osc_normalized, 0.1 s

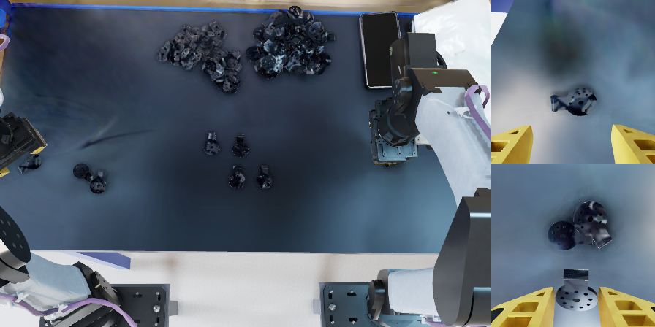R 267 -233 59, 6 1 -100, -100 -2 -7, 27. L 249 384 47, 2 2 -100, 61 -80 0, 51. Camera 1 -4 854, 28 0 -96, -1 -100 0

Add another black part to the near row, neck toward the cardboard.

[0.000, 0.000, 0.000, 0.000, 0.000, 0.000, 0.68, 0.002, 0.002, -0.015, -0.009, 0.002, 0.000, -0.09]
